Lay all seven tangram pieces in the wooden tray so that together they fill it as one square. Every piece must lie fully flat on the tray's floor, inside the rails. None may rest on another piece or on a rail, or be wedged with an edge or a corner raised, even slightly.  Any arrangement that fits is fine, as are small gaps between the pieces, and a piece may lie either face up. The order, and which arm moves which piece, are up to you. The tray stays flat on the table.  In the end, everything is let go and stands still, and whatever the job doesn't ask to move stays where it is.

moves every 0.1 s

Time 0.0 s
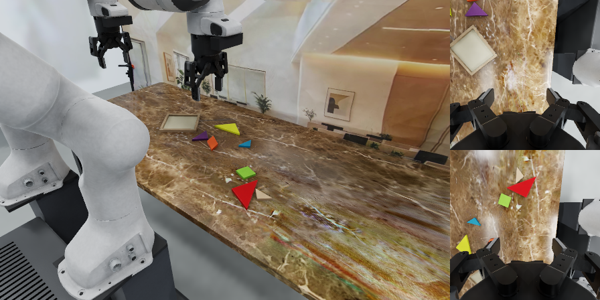C533 R488572429500600500439500421085e415488336 L403571497500600499438499421085e328487406

R504507497500503500500 L508503499500501500500
R509514494500507500500 L517506498500503500500
R514526491500511500492 L528514496500505500464
R516532491500513500492 L532518496500505500464
R510522494500509500495 L522513498500503500468
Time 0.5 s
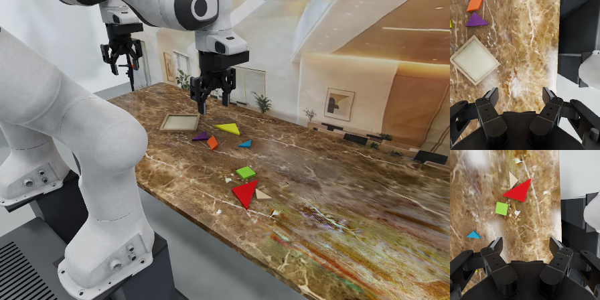C533 R493582425500600500427500432077e416486339 L413576495500600499433499426067e332484411

R509520495500507500500 L521512498500502500477
R510521494500508500500 L524514498500503499487
R513531491500510500500 L533521495500504500500
R510522494500506499500 L522515497
R508516496500506499500 L520511499499502500500
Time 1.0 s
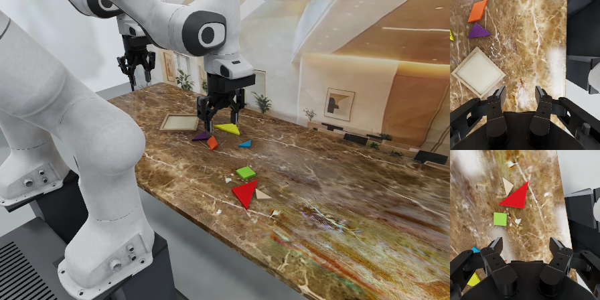C533 R498593422500600501418500442077e419483345 L424583494499600499429499429049e340481419

R508517495500508500500 L523513498500503499500
R511527493499509500500 L532522495500504499500
R508521496500506500500 L524518497
R507517497500507500500 L521514498499502500500
R508518495500509500500 L523515498500504500500
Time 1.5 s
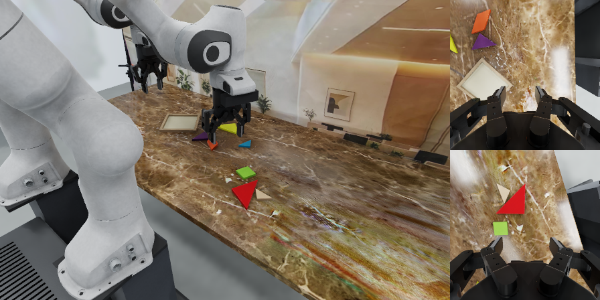C533 R501602420500600500411500455077e424481351 L435591492500600499425499433049e348479427

R510526493500510500500 L533523495500505500500
R507518496500506500500 L522516498
R506515497500506500500 L518512500500502500500
R507516496500509500500 L521513499500503500500
R509523494500510500500 L528521495500504500500
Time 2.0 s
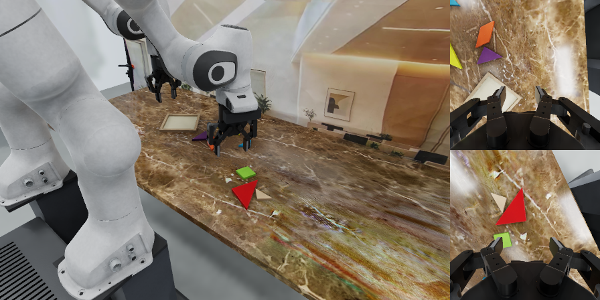C533 R505613417500600500405500469077e431480358 L448600490500600499421499439049e359480435

R509525495500511500500 L530524497500504500500
R508521496500512500500 L528520499500504500500
R507518496500510500500 L524516498500504500500
R507518496500510500500 L525519497500504501500
R508519496500512500500 L526520497501505500500
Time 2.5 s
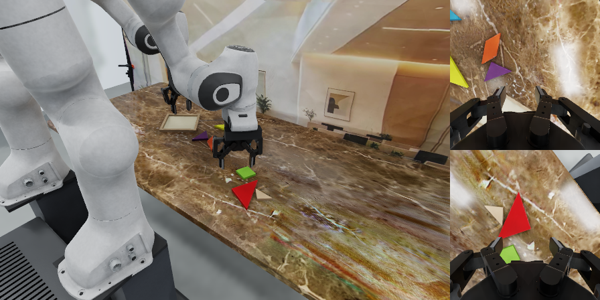C533 R509623415500600500401500489077e441479366 L461610488500600499416499445049e372483445

R506516497500509500500 L521516498501503500500
R506516498500510500500 L522517498500504500500
R505516498500514500500 L523518498500505500500
R506518497500515500500 L530522497500506500500
R506519497500515500500 L528524496500506500500
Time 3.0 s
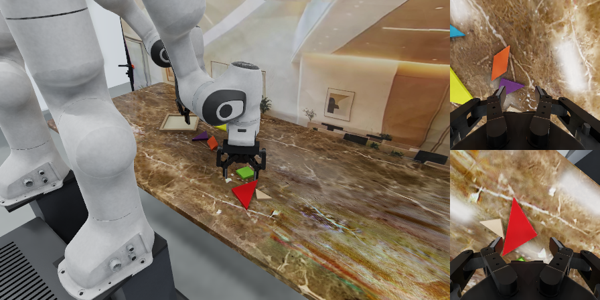C533 R512631413500600501401499513077e451480373 L473621486500600499412499453049e383489452

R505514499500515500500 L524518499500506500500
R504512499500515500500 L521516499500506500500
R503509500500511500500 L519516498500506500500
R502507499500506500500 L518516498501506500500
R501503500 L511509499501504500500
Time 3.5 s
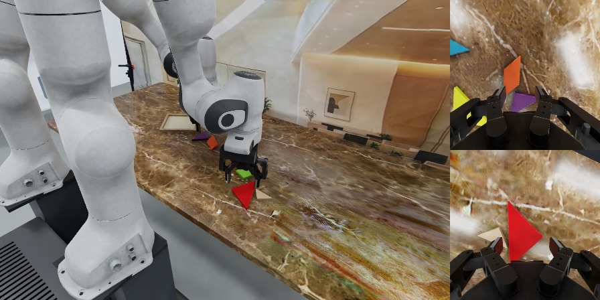C533 R513636412500600501405500531077e457482377 L482628485500600499407500463049e392495457

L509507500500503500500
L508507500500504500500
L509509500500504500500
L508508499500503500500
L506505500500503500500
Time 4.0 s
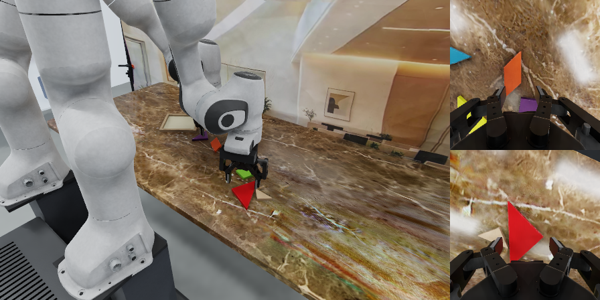C533 R513636412500600501405500532077e457482377 L486632485500600499405500469049e396498459

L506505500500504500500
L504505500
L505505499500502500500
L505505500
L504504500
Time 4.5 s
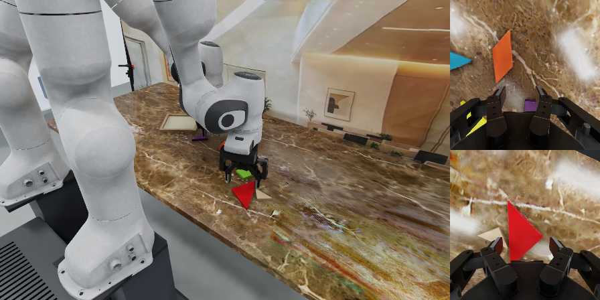C533 R513636412500600501405500532077e457482377 L487634484500600499404499473049e397500460

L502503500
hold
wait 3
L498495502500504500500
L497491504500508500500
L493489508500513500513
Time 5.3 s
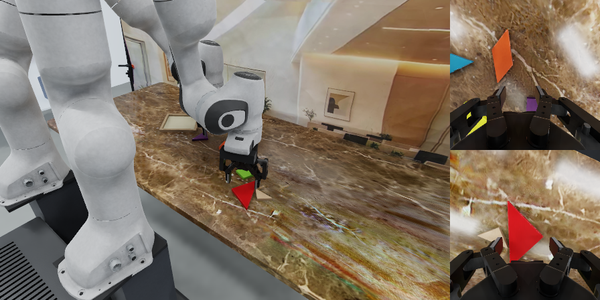C533 R513636412500600501405500532077e457482377 L487632486500600500402500481051e397499460

L491492509500517500513
L490497510500518500510
L490499510499518500500
L491500510499518500500
L491501510500518500500
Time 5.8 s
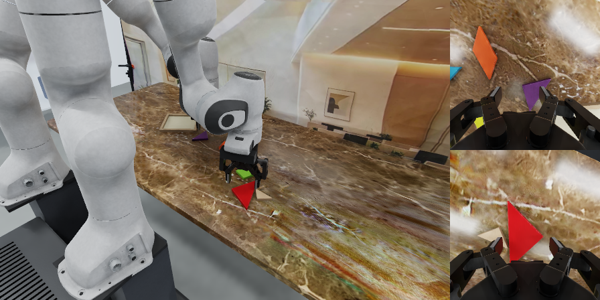C533 R513636412500600501405500532077e457482377 L483631492499600500401499514062e393498463

L492502508500518500500
L493503506500517500500
L494504506499517500500
L495505506500517500500
L498504503499510500500
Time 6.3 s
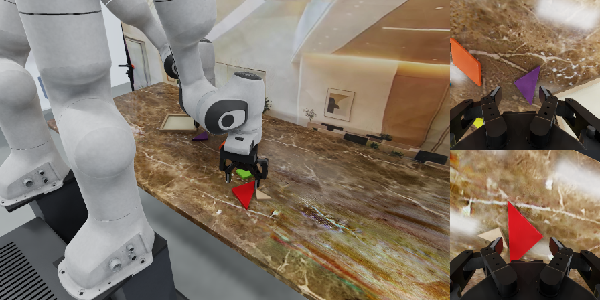C533 R513636412500600501405500532077e457482377 L479632495499600500410499543062e391498466

L498504502500510500500
L498504502499515500500
L498504502499511500500
L498505503499506499500
L500506502500505499500
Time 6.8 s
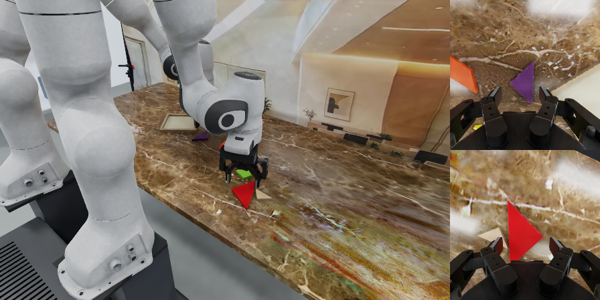C533 R513636412500600501405499532077e457482377 L478634496499600500418499558062e391499468

L500505500
L500503500
hold
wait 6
R499503497 L499503500
R497506495 L498506499500499500500
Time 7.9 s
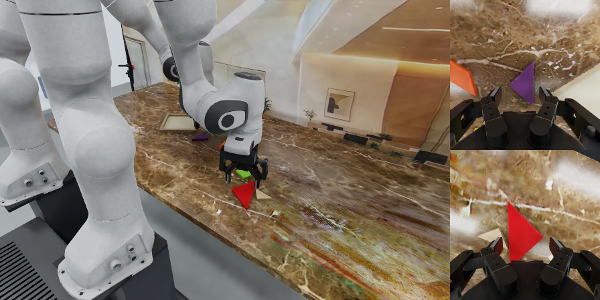C533 R513637411499600501405499532077e457482377 L478635496499600500419500559062e391500468

R497510493 L499510499
R497510494 L500510500
R499506497 L501507501
R500505499 L501505501
R500505499 L501505501
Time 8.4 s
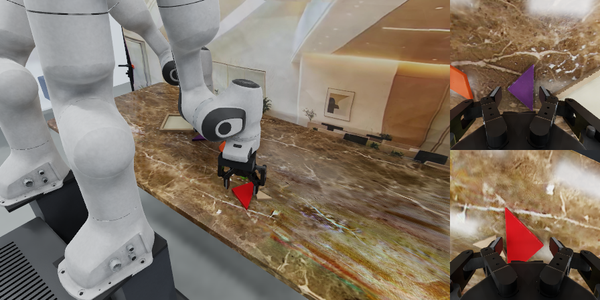C533 R512641410499600501405499532077e460483379 L477639496499600500419500558062e392501470

R500505499 L501505500
R500504500 L501505501
R501503501 L501504501
R501503502 L501504501
R501503503 L502503500
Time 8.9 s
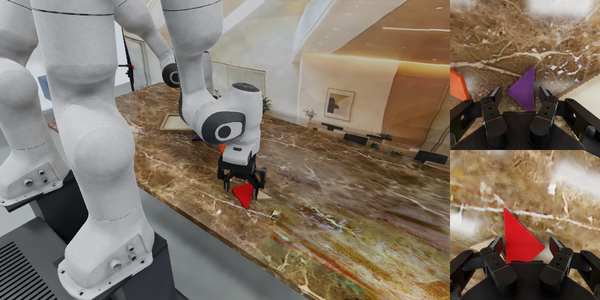C533 R512643410500600501405499532077e463484380 L477641496499600500419500558062e393502470

R501501504 L502501501
R500501504 L501501501
R500501503499501500460 L501501501500500500460
R500501501499500500460 L501501501500500500460
R499501499499500500460 L501501501500500500460
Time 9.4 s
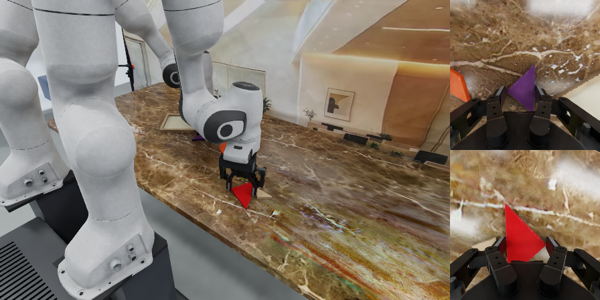C533 R513642411500600500405500532065e463485381 L477641496500600500419500558046e393502470

R499501499500500500460 L500501500500500500460
R498502498500500500460 L500501500500500500460
R498502498500500500460 L500501500500500500460
R498502498500500500460 L500501500500500500460
R498502498
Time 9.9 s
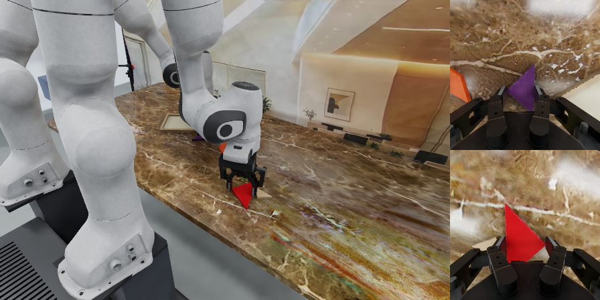C533 R513642411500600501405500532064e463484381 L478641496500600500419500558044e393502470

R498502499
R498502499
R498502498
R498502498
R498502499
R498502499
R498502498
R498502498 L500493500
R498502499 L500485500
R498502499 L497478507500496500490
R499502499 L493476513500492501490
R499502499 L490483523500486500490
R499502499 L490488527500482500490
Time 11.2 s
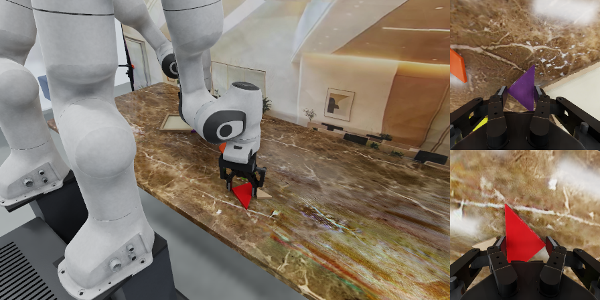C533 R513642411500600501405500532064e463485381 L475633503499600500411499545044e390499469

R499502499 L490491530500482500490
R498502499 L489491529500482500490
R499502499 L490493528499482500490
R499502499 L490495527499481500490
R498502499 L492497526500481500490
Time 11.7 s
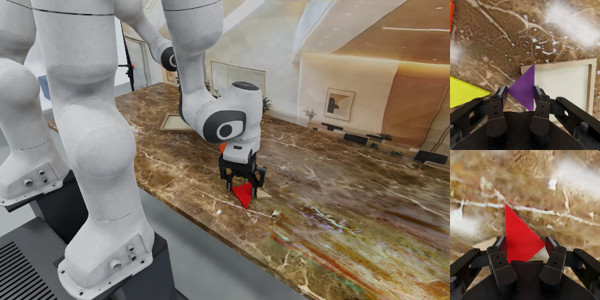C533 R513642411500600501405500532064e463485381 L469631519499600500401500512044e388499471

R498502499 L493499524500482500490
R499502499 L494501522500482500490
R499502499 L494500522500482500490
R498502499 L495500520500482500490
R499502499 L495500518499481500490
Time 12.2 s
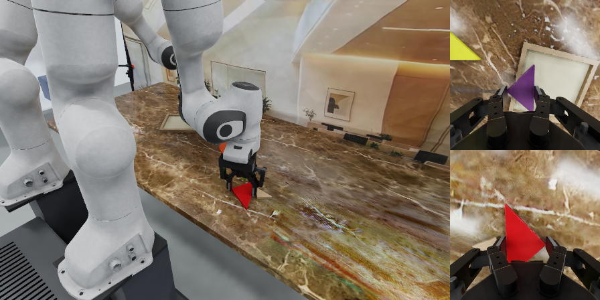C533 R513642411500600501405500532064e463485381 L466632530500600500403500478044e388501474

R499502499 L496501517500481500490
R498502499 L496502516500482500490
R498502499 L497502512500482500490
R498502499 L498502510500483500490
R498502499 L499500507500490500490
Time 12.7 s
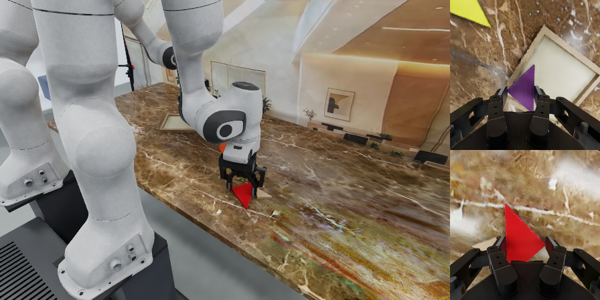C533 R513642411500600501405500532064e463485381 L463634537499600500414499448044e390504476

R499502499 L501500505500491499490
R499502498 L500500505499488499490
R498502499 L498501506500488500490
R498502499 L499502505500492500490
R498502499 L500502504500494500490
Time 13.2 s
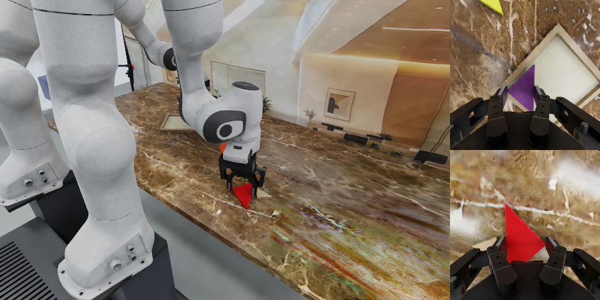C533 R513642411500600501405500532064e463485381 L462636540499600500424499434044e391505476

R499502499 L501501504500496499490
R499502499 L501500503
R498502499 L502498500
R498502499 L501497499
R498502499 L501497500
R499502499 L501497500
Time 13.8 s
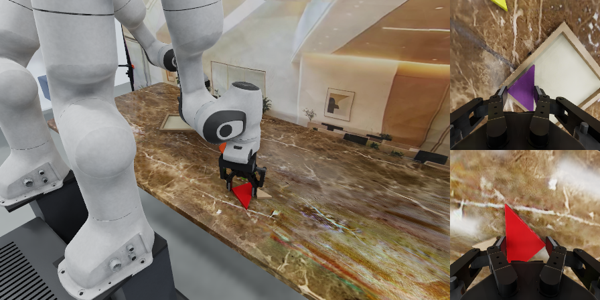C533 R513642411500600501405500532064e463485381 L463637541500600500426500433044e391505477

R498502499 L500497500
R498502499 L500498499
R498502499
R499502499
R499502498
R498502499
R498502499
R498502499
R498502499
R499502499
R499502499 L499503500
R498502499 L498505500
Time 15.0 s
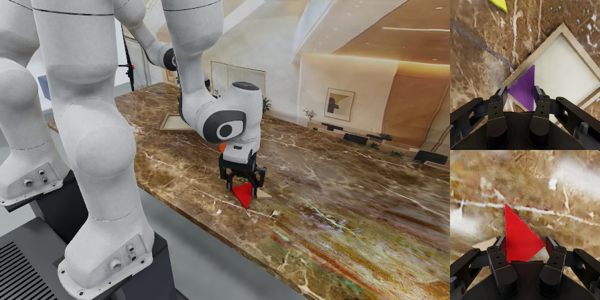C533 R513642411500600501405500532064e463485381 L462636541500600500426500433044e391505477

R498502499 L499507500
R498502499 L501508501
R499502499 L502506502
R499502499 L503503503
R498502499 L504501504
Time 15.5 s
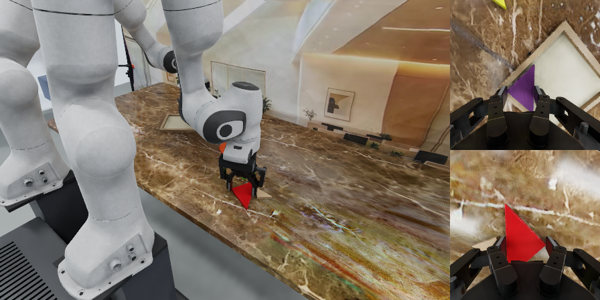C533 R513642411500600501405500532064e463485381 L462638541500600500426500433044e392506477

R498502499 L503501503
R498502499 L502502502
R499502499 L502502502
R499502499 L501501502
R498502499 L501501501
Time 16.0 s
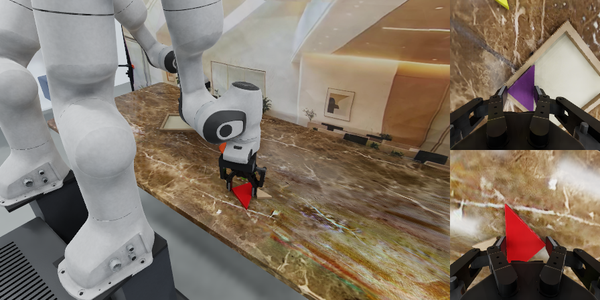C533 R513642411500600501405500532064e463484381 L463639541500600500426500433044e392507478

R498502499
R498502499
R498502499
R499502499
R499502499
R498502499
R498502499
R498502499
R499502499
R499502499
R498502499
R498494499 L500500500499500501514
R499486499 L500500500499500501514
R495483506500496500490 L501500501500500500514
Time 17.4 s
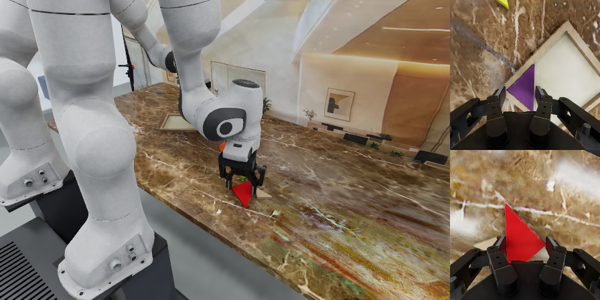C533 R512640411500600500405500531064e460484379 L463639542499600499426499433054e392507478

R492484514500492500490 L500500500500500499508
R486491522499486500490 L499496499
R486492524500482500490 L499490499
R486492527500482500490 L490484505
R484493529500482500490 L480483509500502500500
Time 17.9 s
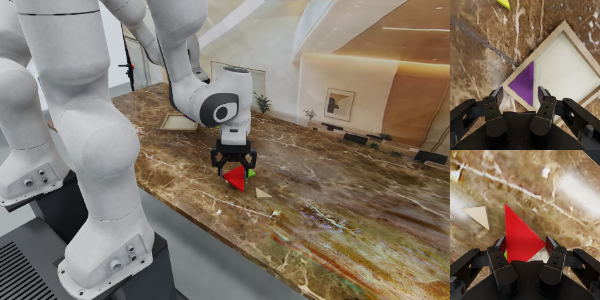C533 R505635423500600500400500503064e454482379 L461635543500600500426500433058e390505477

R484494530500483500490 L471486515500504500512
R485495528500485500490 L470487515499505500512
R489496522500488500490 L475490512499504500509
R488496524500488500490 L474490513499504500500
R486497526500487500490 L472491513500504499500
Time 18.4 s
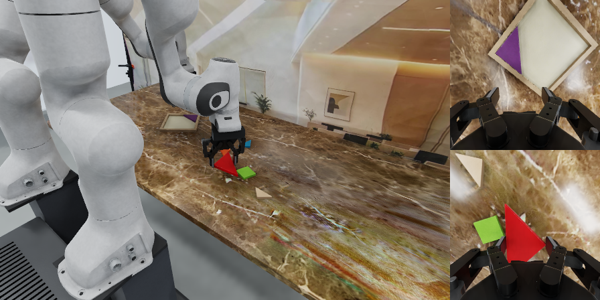C533 R498633436499600500403499477064e452482381 L446629551499600500421499439070e383501477

R487497524500488500490 L475492512500504499500
R487497525500487500490 L474493512500504499500
R486497527500485500490 L475493513499505500500
R488498524500489500490 L479494511499504500500
R488499524500489500490 L478494511499504500500
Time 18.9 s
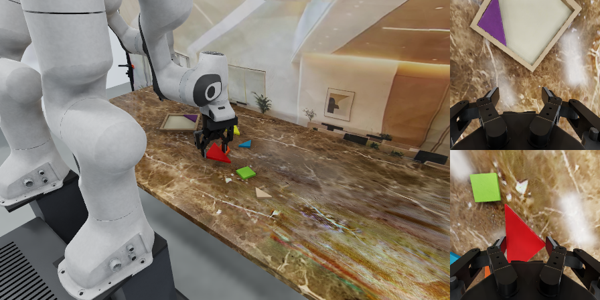C533 R490633449499600500411499454064e452483386 L433626558499600500417499445070e377498478

R488499525500486499490 L479495510500505499500
R488498524500488499490 L481496509500503499500
R486498524500488500490 L480495511500503499500
R488498525500486500490 L482496509499505500500
R489498523500489500490 L484497508499504500500
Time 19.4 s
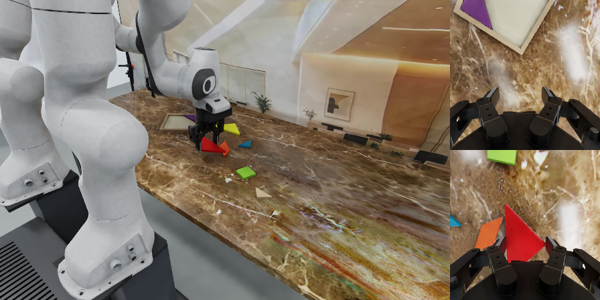C533 R483632462499600500425499434064e453485390 L423625564499600500413499451070e373497479

R487499525499488500490 L482497509499504500500
R489499525500485499490 L484497509500505500500
R489499523500489499490 L487497507500503500500
R487499523500489500490 L485497508500504499500
R488498524500485499490 L486498507499505499500
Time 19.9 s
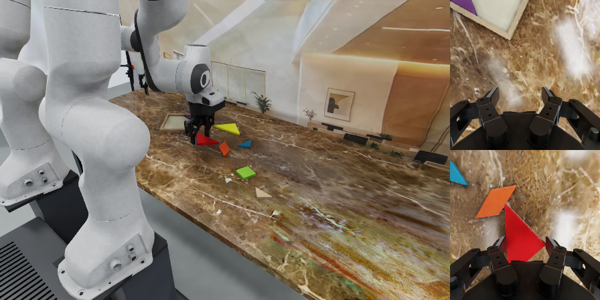C533 R476632473499600500442500418064e454487396 L415624568499600500409499458070e370497480

R490498523500489500490 L489499505499503499500
R489500523499488500490 L489499506500504500500
R490500524500484499490 L491500506500506500500
R484499533500481499490 L488501508500506500500
R482500531500481500490 L487502508500506500500
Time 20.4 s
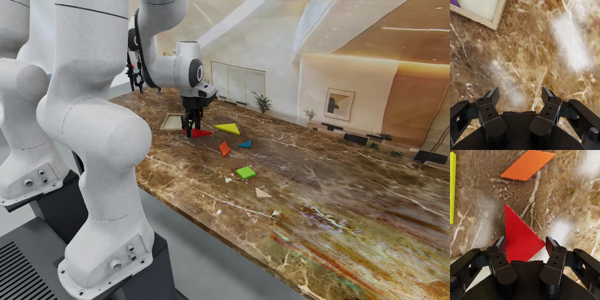C533 R468633487499600500468500405064e456491403 L408624571499600500406499466070e368497481

R487499529500481500490 L492503505500504500500
R488500528500481500490 L496503504500503499500
R486501527499482499490 L497502503
R486500527500482499490 L499501502
R489500525500481499490 L502500500
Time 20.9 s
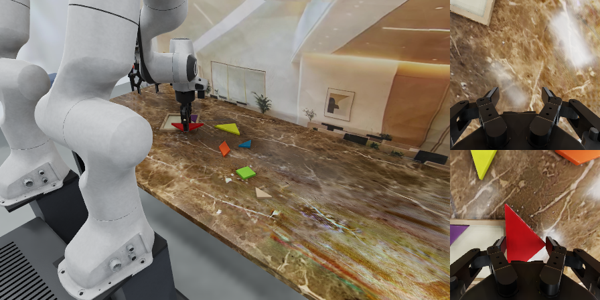C533 R461633500499600499499499400064e457496410 L406625573499600500405499469070e367498482

R490500524500481500490 L503500500
R490501523500481500490
R490500523500481499490
R490500521500481499490
R490500521500482499490
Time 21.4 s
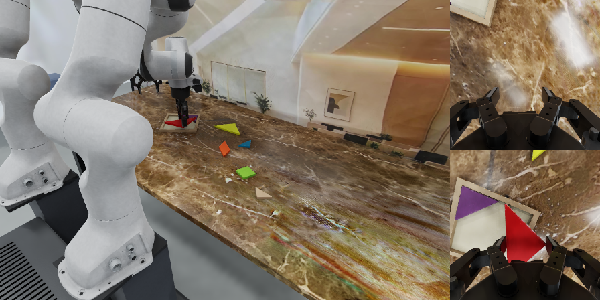C533 R455634512499600500537500407064e459502417 L406625573500600500405500470070e367498482

R492501519500482500490
R493501518500481499490
R493500517500481499490
R493500516500481499490
R493501515500481500490
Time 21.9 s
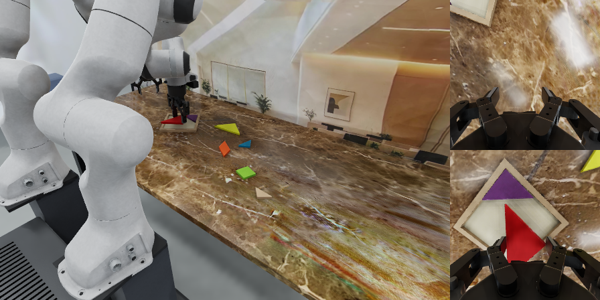C533 R450635520499600500567500426064e461508422 L406625573500600500405500470070e367498482

R494501514500481500490
R495501513500481499490
R496500511500482499490
R498499507500490499490
R499500506500489499490
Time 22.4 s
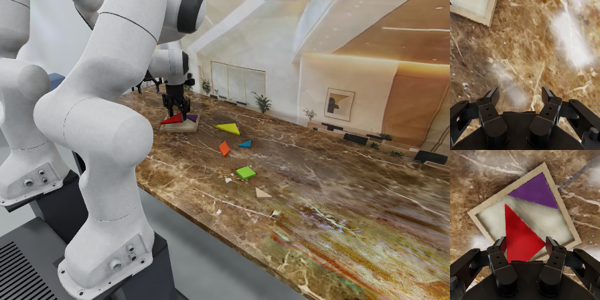C533 R447636526499600499586500448064e462512426 L406625573500600500405500470070e367498482

R499500506500486499490
R498500506500489500490
R500500506500488500490
R499499506500484499490
R498500505500489499490
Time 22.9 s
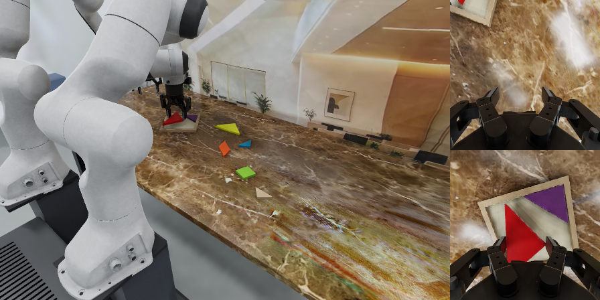C533 R446637528499600499595500470064e463515427 L406625573500600500405500470070e367498482

R499500505500494499490
R500500504501495499490
R500499503500497499490
R500499502
R501499502
